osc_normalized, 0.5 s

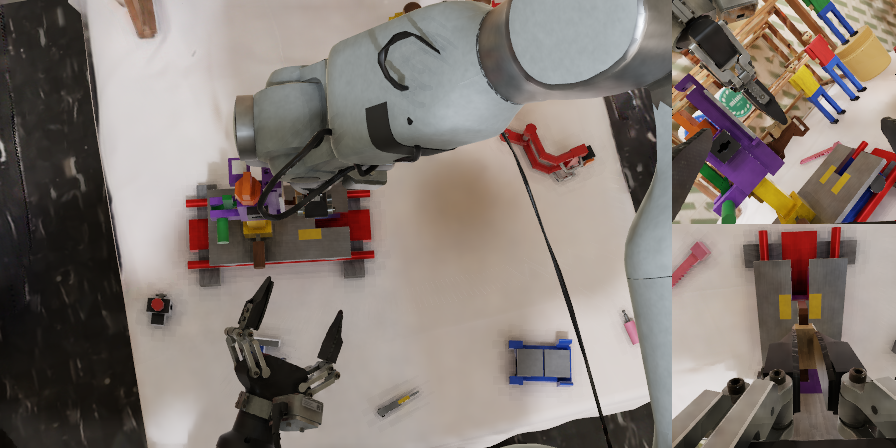R 431 -25 158, 3 1 -100, -98 20 -3, 14. L 325 9 168, 82 -57 4, -41 -64 -65, 100. Camera 107 33 1359, 23 -6 -97, -25 -97 0

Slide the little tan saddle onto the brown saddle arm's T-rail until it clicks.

[0.002, 0.009, 0.002, -0.012, 0.007, 0.005, 1.00, 0.000, 0.000, 0.000, 0.000, 0.000, 0.000, -1.00]
